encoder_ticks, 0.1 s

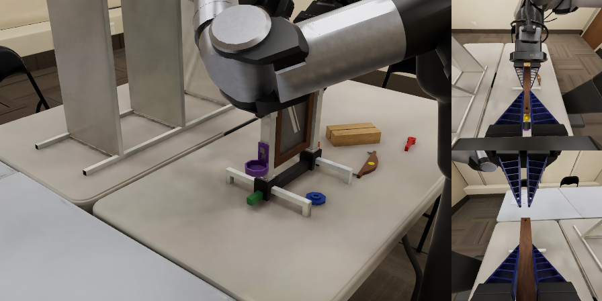R joints -65 -67 51 -104 52 -49 33, 380 -5 330, 1 89 -47, 100 -1 0, 25. L joints -57 59 -18 -101 114 78 130, 381 46 402, 0 -84 -54, -100 -1 2, 13. Camera -206 912 640, 58 -68 -45, -76 -65 0
1310,1284,2634,869,2636,1493,2419,25,1402,2719,1841,903,3340,2932,3524,13

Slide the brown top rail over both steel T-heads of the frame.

1309,1285,2634,869,2636,1493,2419,0,1402,2719,1841,903,3340,2932,3524,13
